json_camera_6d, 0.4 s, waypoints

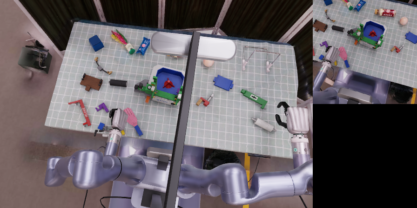R 522 32 935, -50 -26 83, 1 -96 -29, 30, tips -28 94 112, -47 118 137, -41 79 80, -55 82 68, -71 77 58. L -228 69 1186, -42 -1 91, 55 -80 24, 15, tips 8 102 115, 30 113 145, 33 77 94, 46 80 80, 63 78 73. Camera 1177, 0 -28 -96
{"right": {"position": [0.522, 0.032, 0.935], "rotation": [-0.865, 0.135, -0.484, 0.013, -0.957, -0.290], "gripper": 0.030, "thumb": [-0.028, 0.094, 0.112], "index": [-0.047, 0.118, 0.137], "middle": [-0.041, 0.079, 0.080], "ring": [-0.055, 0.082, 0.068], "little": [-0.071, 0.077, 0.058]}, "left": {"position": [-0.228, 0.069, 1.186], "rotation": [-0.725, -0.599, -0.340, 0.548, -0.801, 0.241], "gripper": 0.015, "thumb": [0.008, 0.102, 0.115], "index": [0.030, 0.113, 0.145], "middle": [0.033, 0.077, 0.094], "ring": [0.046, 0.080, 0.080], "little": [0.063, 0.078, 0.073]}}

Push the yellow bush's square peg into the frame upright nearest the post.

{"right": {"position": [0.373, -0.014, 0.910], "rotation": [-0.667, 0.537, -0.517, -0.258, -0.817, -0.516], "gripper": 0.046, "thumb": [-0.030, 0.092, 0.115], "index": [-0.048, 0.122, 0.138], "middle": [-0.041, 0.079, 0.080], "ring": [-0.055, 0.082, 0.068], "little": [-0.071, 0.077, 0.058]}, "left": {"position": [-0.211, 0.028, 1.134], "rotation": [-0.719, -0.694, -0.017, 0.677, -0.707, 0.204], "gripper": 0.000, "thumb": [0.008, 0.102, 0.116], "index": [0.030, 0.113, 0.145], "middle": [0.033, 0.077, 0.094], "ring": [0.046, 0.080, 0.080], "little": [0.063, 0.078, 0.073]}}
